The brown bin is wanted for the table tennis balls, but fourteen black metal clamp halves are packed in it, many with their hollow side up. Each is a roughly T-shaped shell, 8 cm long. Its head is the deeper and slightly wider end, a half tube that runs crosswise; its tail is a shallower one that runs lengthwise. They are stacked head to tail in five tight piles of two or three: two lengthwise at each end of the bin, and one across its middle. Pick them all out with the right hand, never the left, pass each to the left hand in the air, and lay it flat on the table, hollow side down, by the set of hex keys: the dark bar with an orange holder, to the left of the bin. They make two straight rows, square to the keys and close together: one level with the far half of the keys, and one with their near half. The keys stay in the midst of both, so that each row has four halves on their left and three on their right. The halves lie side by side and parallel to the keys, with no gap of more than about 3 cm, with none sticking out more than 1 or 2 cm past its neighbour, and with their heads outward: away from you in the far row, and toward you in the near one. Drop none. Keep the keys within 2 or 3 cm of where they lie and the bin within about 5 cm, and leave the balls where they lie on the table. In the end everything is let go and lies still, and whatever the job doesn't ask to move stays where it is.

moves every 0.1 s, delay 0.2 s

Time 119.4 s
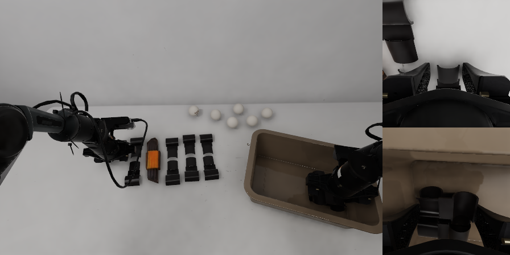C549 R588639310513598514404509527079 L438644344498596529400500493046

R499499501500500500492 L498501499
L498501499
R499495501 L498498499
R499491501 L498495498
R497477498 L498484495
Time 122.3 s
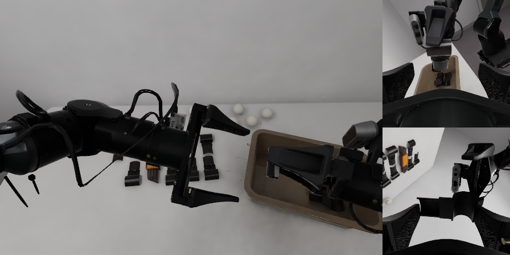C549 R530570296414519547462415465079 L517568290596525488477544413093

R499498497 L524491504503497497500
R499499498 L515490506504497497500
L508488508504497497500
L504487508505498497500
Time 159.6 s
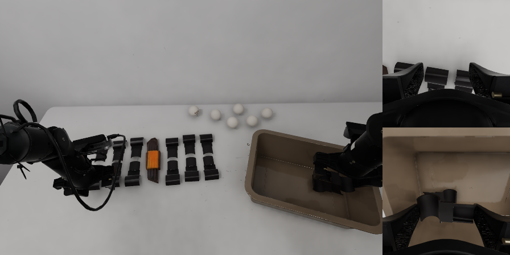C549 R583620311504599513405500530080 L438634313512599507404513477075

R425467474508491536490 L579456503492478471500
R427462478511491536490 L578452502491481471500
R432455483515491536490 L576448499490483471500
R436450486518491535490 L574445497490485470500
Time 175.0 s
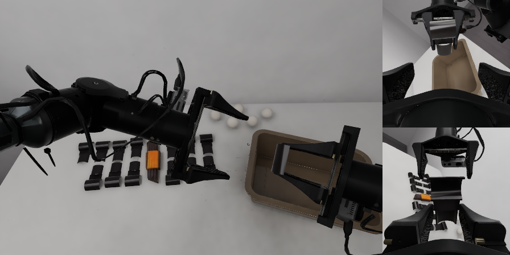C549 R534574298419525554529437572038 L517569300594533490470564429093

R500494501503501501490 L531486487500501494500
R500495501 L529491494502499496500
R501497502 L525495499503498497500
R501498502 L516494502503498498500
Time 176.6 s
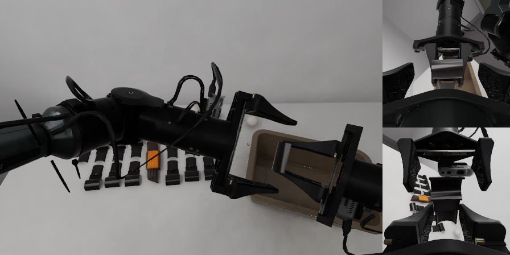C549 R534573298420523555530436571038 L531564292596524486473564428093

hold
hold
hold
hold
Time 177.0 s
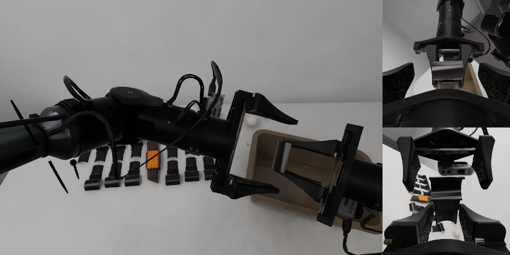C549 R534573298420522555530436570038 L531563292596524486473564428093

L500501500499500500460
L500501500499500500460
L500501500499500500460
L500501500499500500476
L500501500500500500489
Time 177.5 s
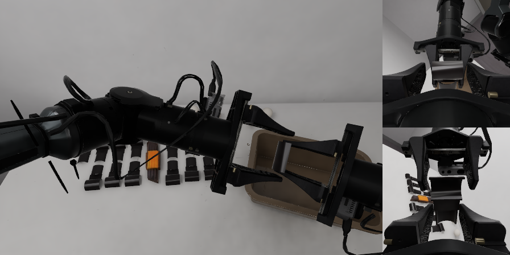C549 R534573298420522555530436570038 L531564292596524486473564428052

L500500500500500500493
L500500500500500500493
L500500500500500500493
R500501499499500500527
R500501499499500500527
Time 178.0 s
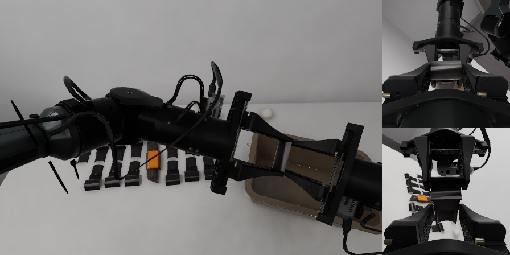C549 R535572298420522555531436570038 L531564292596524486473564428042

R500501499499500500517
hold
hold
hold
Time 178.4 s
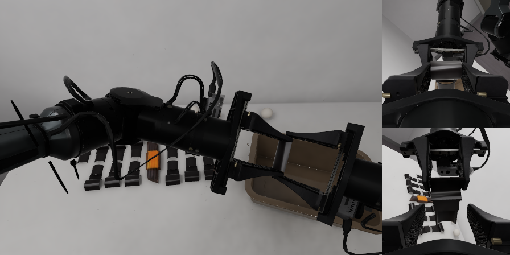C549 R535572298420522555531436570063 L531564292596524486473564428042

hold
R502500499 L495502504
R505498498 L489503508
R510499494500500499500 L479516518504499505490
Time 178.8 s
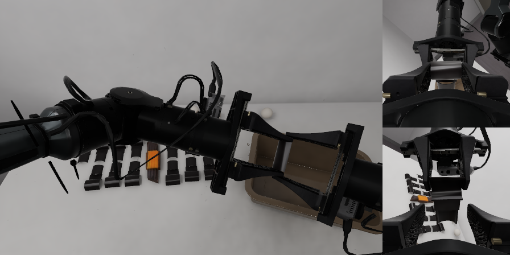C549 R535572298420522555531436571063 L531564292596524486473564428042

R515500490500499498500 L472529526507497509490
R514516491500496488500 L464546533512496516490
R512533493499492478500 L459556537515495520490
R513542496500490471500 L454560539516495523490
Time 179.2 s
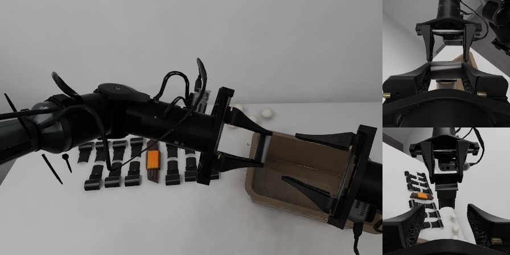C549 R538572297421523557531436570063 L526566297596527489473566430042

R516546499500489468500 L450560539516495524504
R520544502502488467536 L445557536516496524500
R523543503503487467536 L442555534515498525490
R526539503504486468520 L438553530514499525490
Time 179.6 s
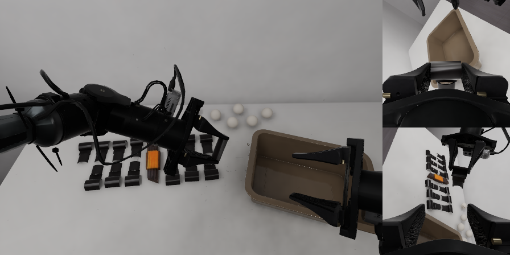C549 R543584294426548548501430572071 L509585311586551503460570441042

R528537504504485469500 L435551527513500525490
R529533505505484469500 L431549523512502526490
R530531507505483470500 L429547520511503526490
R531527509506482470500 L426544516510504526490
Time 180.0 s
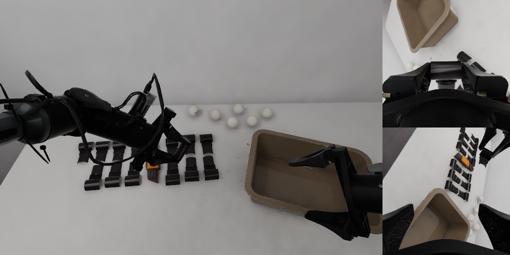C549 R549595294438568539470433568098 L492599319572568513445567450042

R532524510506481471500 L424542513510505527490
R532521512507480472500 L423539508508507527490
R532518514507479472500 L421537506507508527490
R531515517507478472500 L420534501506510527490
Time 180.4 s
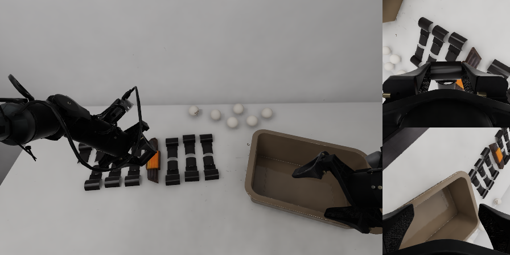C549 R560605296458585532434448554098 L466613325549585520425553461042

R530513518507477473500 L419532498505511527490
R528510521508477474500 L419529493503513526490
R526508522507476475500 L418527490502514526490
R522505522507478478500 L425524486500514524490
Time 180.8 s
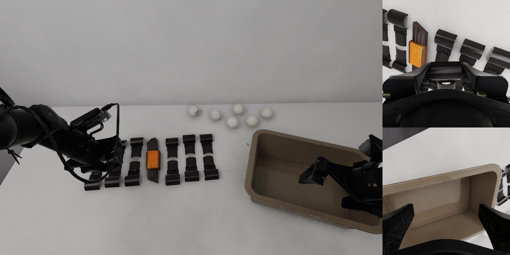C549 R568610300475593529414466537098 L444622326529593522411534471042

R519503521506480481500 L431521485499514523490
R513502516505485486500 L449515488499512517490
R508502513504489490500 L464511491499509512490
R504501509502493494500 L480506496500506507490
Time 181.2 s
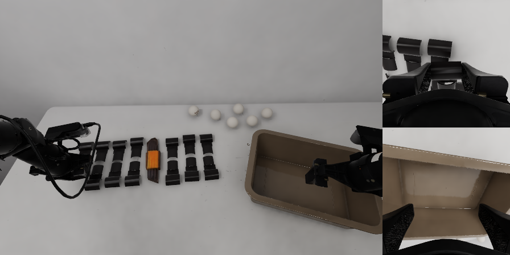C549 R576612305491595531402487513098 L420630322507598521402511484042

R502501506502496497500 L489505498500503504490
R501501505501497498500 L494504500
R500501504 L496503500
R500501504 L496503500
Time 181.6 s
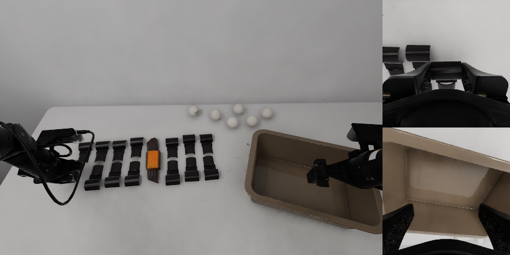C549 R578612308496595532400494505098 L412631320500598520400502492042

R500501504 L496503500
R500500503 L497503500
R500500502 L498502499
hold
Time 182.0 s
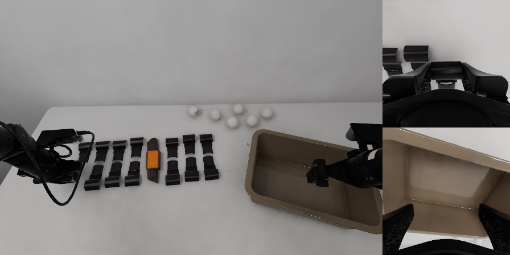C549 R578612308496595532400495503098 L411632320499598520400501493042

hold
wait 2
L500506501500500500507
L500512501
L500519501
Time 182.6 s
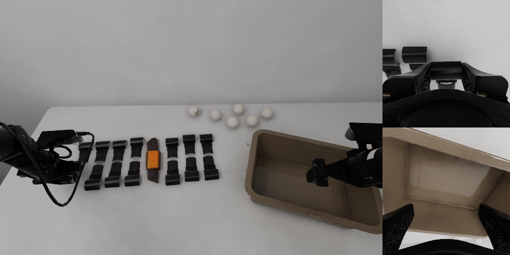C549 R578612309497594533400496502098 L411632320499598520400500493042

L501523500
L502522500
L502519499
L502515499
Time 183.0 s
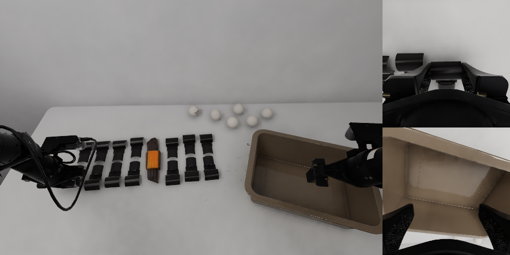C549 R578612309497594533400496502098 L410638319498598520400500493042

L502515497
L502510498
L502506498
L502505498
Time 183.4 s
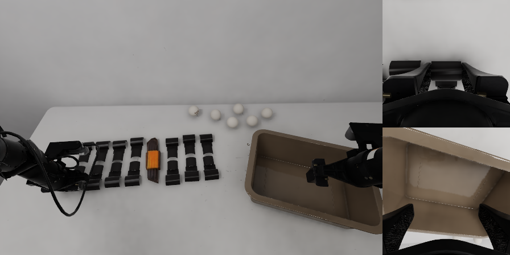C549 R578612309497594533400496502098 L410643319498598521400499493042

L502505498
L502505498
L502505498
L502505498
L502505498
L502505498499500499514
L502505498499500499509
L502504498
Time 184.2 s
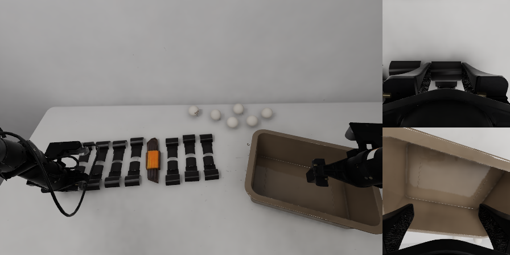C549 R578612309497594533400496502098 L410643319498598521400500493042

L502502499
L502502499
L502502499
L502502499
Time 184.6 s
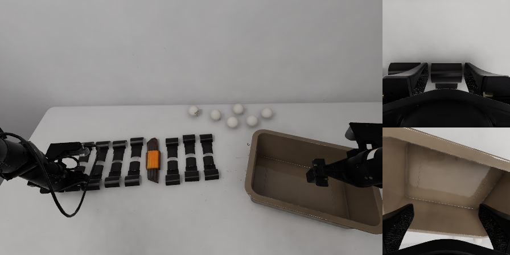C549 R578612309497594533400496502098 L410644319498598521400500493051

L501499498
L501497498
L502486496
L503475494
L492459487502497500500
L481449479504493501500
L468448469507488503528
L460450463509485504528
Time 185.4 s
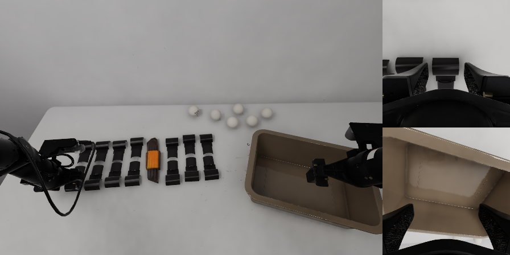C549 R578612309497594533400496502098 L409636317498598522400500492051

L462458460510485505515
L467464462509487505500
L479474471507491504500
L488480480505494503500
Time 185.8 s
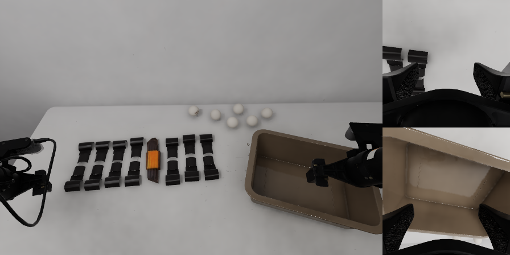C549 R578612309497594533400496502098 L396621305489595531403497474079

L495488489503497502500
L499492495
L501495498
L502495500
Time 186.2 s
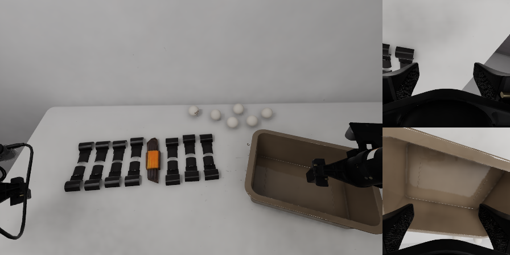C549 R578612309497594533400496502098 L391617299483593534406495467079

L502495500
L501495500
L501496500
L501497500
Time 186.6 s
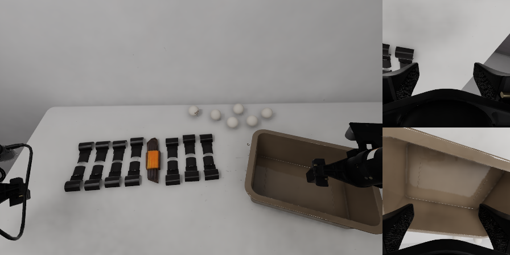C549 R578612309497594533400496502098 L391616299483592534406495467079

hold
hold
hold
hold
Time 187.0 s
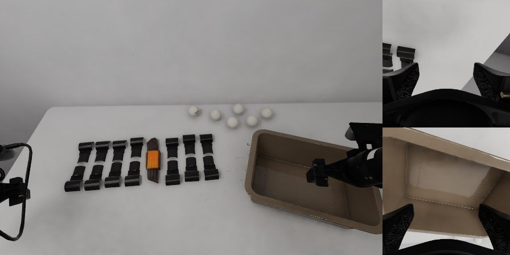C549 R578612309497594533400496502098 L392615298483592535406495467079

hold
hold
hold
hold
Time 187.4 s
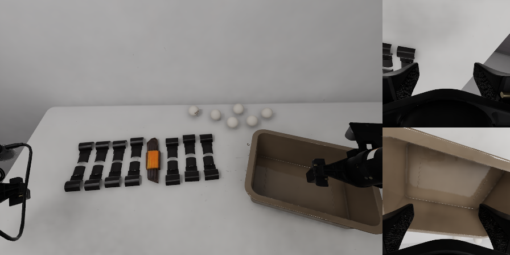C549 R578612309497594533400496502098 L392615298483592535406495467079

hold
hold
hold
hold
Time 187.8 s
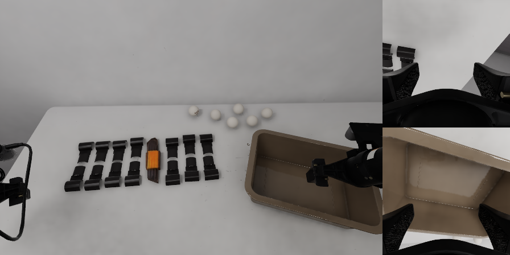C549 R578612309497594533400496502098 L392615298483592535406495467079

hold
hold
hold
hold
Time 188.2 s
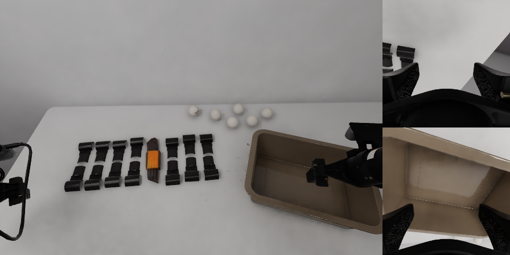C549 R578612309497594533400496502098 L392615299483592535406495467079

done
